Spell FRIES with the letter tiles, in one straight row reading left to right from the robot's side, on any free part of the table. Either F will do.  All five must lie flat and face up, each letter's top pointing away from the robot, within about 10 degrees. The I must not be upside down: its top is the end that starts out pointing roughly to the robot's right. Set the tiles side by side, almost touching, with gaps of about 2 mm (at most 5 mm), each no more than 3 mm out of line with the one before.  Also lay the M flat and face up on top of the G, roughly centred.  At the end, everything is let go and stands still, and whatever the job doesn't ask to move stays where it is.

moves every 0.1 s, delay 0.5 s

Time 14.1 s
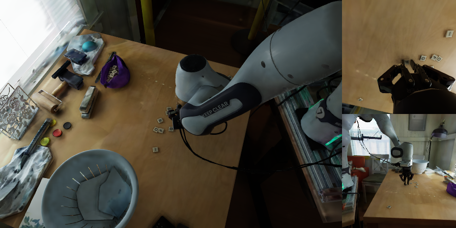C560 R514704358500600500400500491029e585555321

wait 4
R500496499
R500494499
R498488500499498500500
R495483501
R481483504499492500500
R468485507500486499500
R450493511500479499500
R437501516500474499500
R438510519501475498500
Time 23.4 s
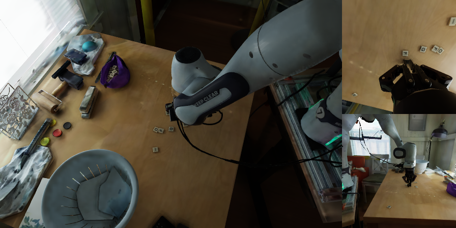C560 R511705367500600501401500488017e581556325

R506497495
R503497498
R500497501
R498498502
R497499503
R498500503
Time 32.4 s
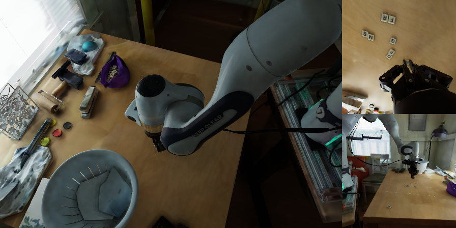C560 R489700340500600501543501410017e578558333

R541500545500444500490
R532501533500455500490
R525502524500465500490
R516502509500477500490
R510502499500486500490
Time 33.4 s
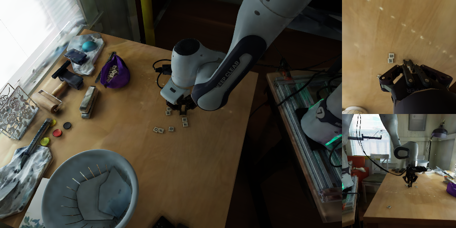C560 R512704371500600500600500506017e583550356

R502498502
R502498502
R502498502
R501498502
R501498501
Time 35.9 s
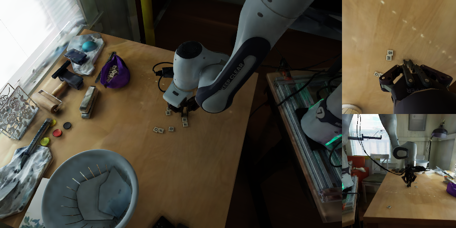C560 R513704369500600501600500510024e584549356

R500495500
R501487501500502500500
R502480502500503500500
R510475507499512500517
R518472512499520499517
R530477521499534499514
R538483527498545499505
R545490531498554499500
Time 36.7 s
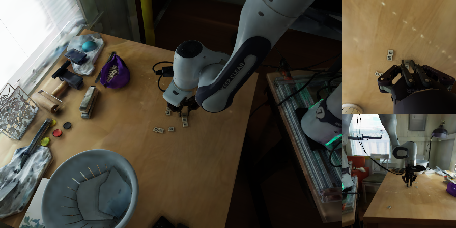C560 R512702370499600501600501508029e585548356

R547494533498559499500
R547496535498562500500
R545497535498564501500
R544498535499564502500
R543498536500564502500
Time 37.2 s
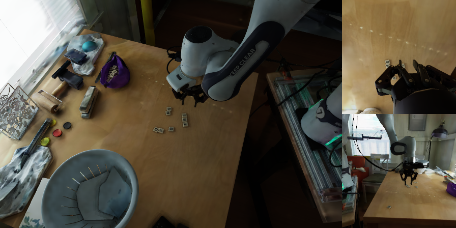C560 R520696378499600502596501473045e592543356

R542501536500564502500
R541503536500564502500
R540507536500564502500
R540510538500564502500
R538513537500560502500
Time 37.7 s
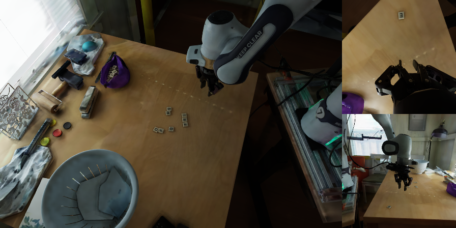C560 R540695395502600501540500408045e598539358

R536516538501556501500
R528518533501545500500
R521519527501535500500
R511518519501522500500
R503517513501513500500
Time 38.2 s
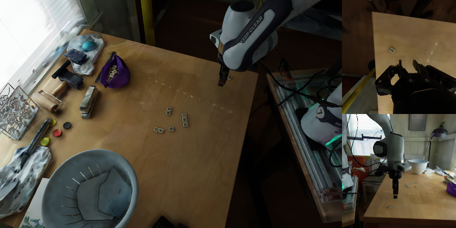C560 R555697407501600499468500405045e600539361

R497515509501506500500
R494513507501503500500
R494510506
R494508507
R495507507
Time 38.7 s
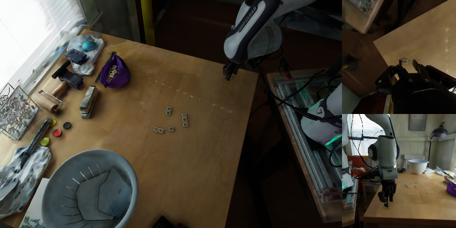C560 R566701415500600499427500432045e598540365

R495506507
R495506507
R496506506
R498505505
R499503503
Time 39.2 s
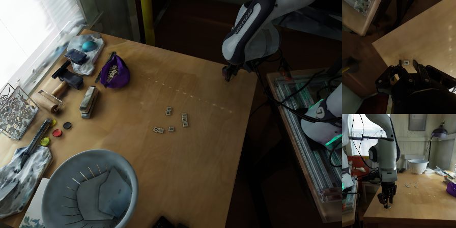C560 R566703416501600499425500434045e596542366

hold
hold
hold
R500498499
R500498499
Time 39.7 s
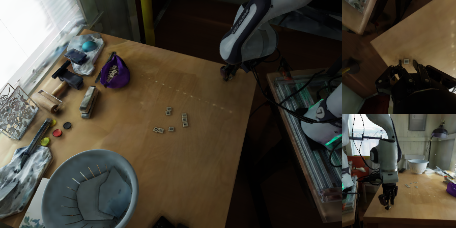C560 R565705417501600500424500436045e594543367

R500498499
R500498499
R500498499
R500498499
R500498499
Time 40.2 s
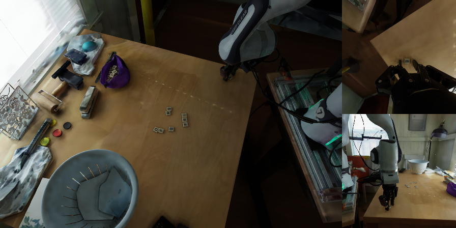C560 R565705418501600500424501435045e594544367

R500498499500500501476
R500498499500500501476
R501498499500500500460
R501499498500500500467
R502499498500500500476
R502500498500500500483
R502500498500500500483
R501500499500500500483
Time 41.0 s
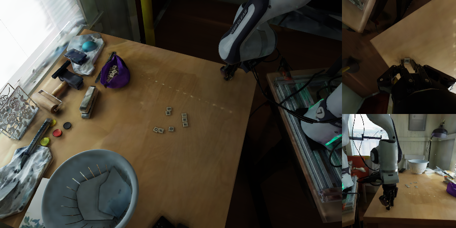C560 R564705418500600500424500435029e594544367

hold
hold
hold
R500498501
R500495501
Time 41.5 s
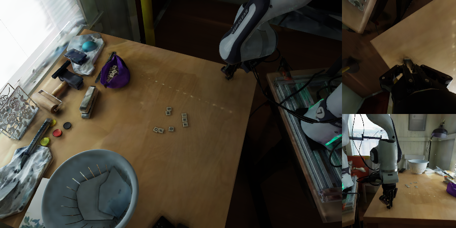C560 R565705417500600500424500435017e594543367

R498488499
R497481498500501499490
R487478488500505499490
R476478476498510499490
R459485460498515499490
R447491451498519499490
R437497445498523498490
R431501444498525497490
R427506447499526496490
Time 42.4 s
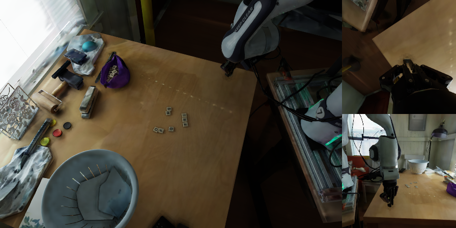C560 R562699417499600502422500437017e597541363

R426512451500527496490
R431518457501526495490
R435523460501524495490
R447525468501520495490
R457526475501516495490
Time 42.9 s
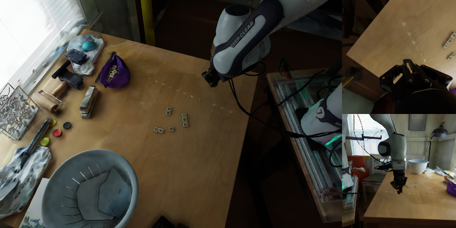C560 R538695395496600498409496459017e596541353

R473524483501511496490
R484522488501508496490
R492518492501505496490
R495514493500504497490
R496511494500503497490
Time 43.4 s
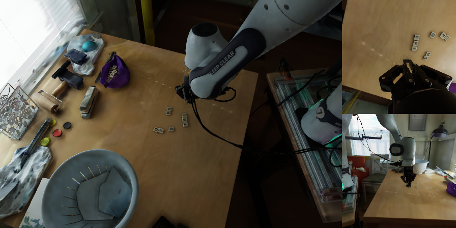C560 R516698379497600499401497484017e587547342

R496508495500502497490
R497507496500502497490
R497507496500502497490
R497507496500502497490
R497507496500502497490
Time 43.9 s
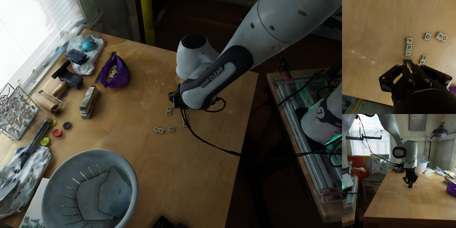C560 R513702377498600500401498489017e582551339

R497507498
R498505500
R499503502
R500501502
hold
R501498501
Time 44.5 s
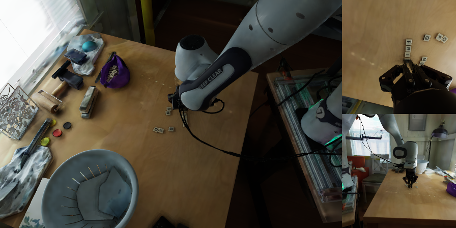C560 R513703375499600499401499490017e581552338

hold
hold
R501499498
R501499498
R501499498
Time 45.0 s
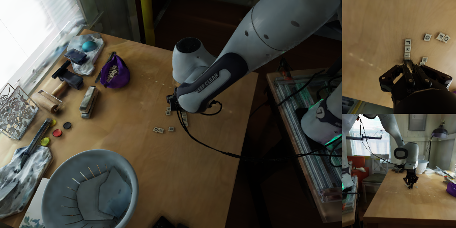C560 R512705376501600500400501491017e580554337

R501499499
R501499499
R501499499500500501514
R501499499500500501511
R501499499500500501511
R501499499
R501499499
R501498499
hold
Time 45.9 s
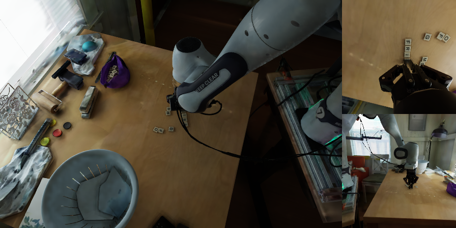C560 R512705376501600500400501491024e580554337

hold
hold
hold
hold
hold
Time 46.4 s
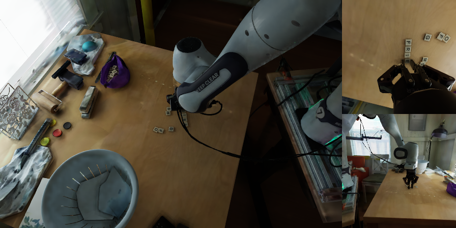C560 R513705375501600500400501491029e580554337

hold
hold
R500499501
R500496501
R497491501
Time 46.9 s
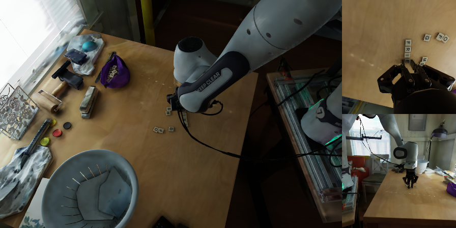C560 R513704375500600500400500491029e581553337

R494486502500501499500
R481487504500504499505
R470490505500506498505
R462497506500508497500
R459504508500509497500
R470511510501507496500
R481516511502506495500
R490516509502504495500
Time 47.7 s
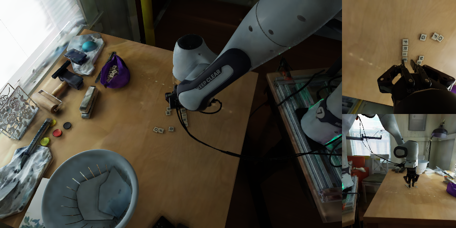C560 R510701375498600500400498492031e581552337

R495514507501503495500
R496511505501503496500
R497508504500503496500
R497506504500502497500
R497506504500502497500
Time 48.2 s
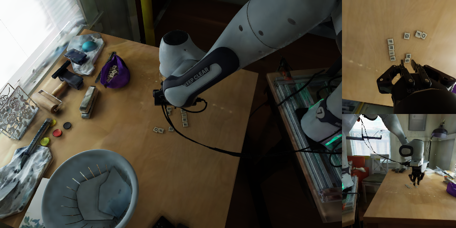C560 R499700376497600499400497499033e578556337

R497506504500502497500
R498505504500502497500
R498504503
R499503502
hold
